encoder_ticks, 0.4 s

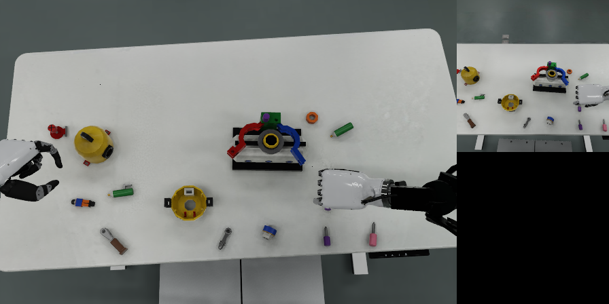R joints 78 -47 -30 87 -131 -28 19, 328 -207 44, -18 3 -98, 17 99 0, 32, tips -42 124 188, -44 175 205, -49 122 151, -69 128 142, -89 134 133. L joints -110 92 37 -99 64 -24 -14, 349 346 220, -1 -65 -76, 99 -12 9, 23, tips 37 99 198, 41 158 210, 44 111 155, 65 115 148, 87 119 142. Camera 158 27 959, 30 0 -95, 0 -100 0
2932,1518,1707,3036,556,1728,2263,32,-42,124,188,-44,175,205,-49,122,151,-69,128,142,-89,134,133,794,3094,2472,918,2774,1778,1893,23,37,99,198,41,158,210,44,111,155,65,115,148,87,119,142

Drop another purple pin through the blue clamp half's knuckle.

2907,1534,1706,3019,542,1718,2244,38,-42,124,188,-44,174,205,-49,122,151,-69,128,142,-89,134,133,794,3094,2472,918,2774,1778,1893,25,37,99,198,41,158,210,44,111,155,65,115,148,87,119,142
